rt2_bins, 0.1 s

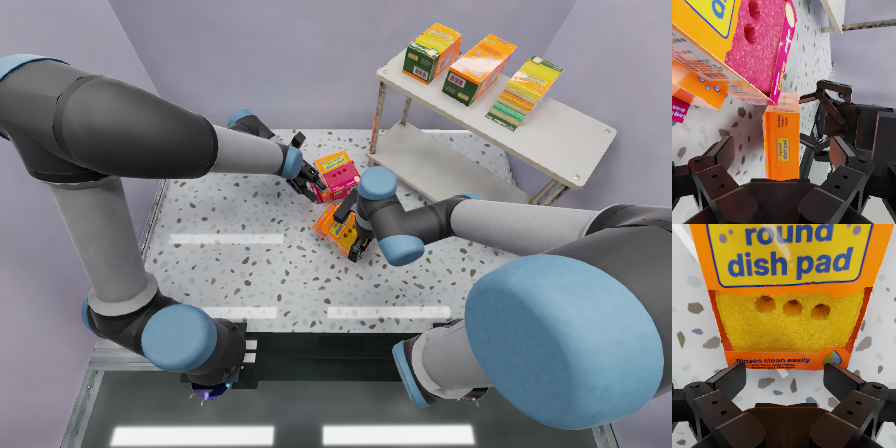R 272 -71 44, -1 0 -100, 83 -55 0, 72. L 402 59 98, -53 -73 -44, -26 -35 90, 85. Camera -104 15 852, 48 0 -88, 0 -100 0

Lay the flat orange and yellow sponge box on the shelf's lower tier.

0 128 129 128 128 128 128 39 128 128 128 128 128 128 0
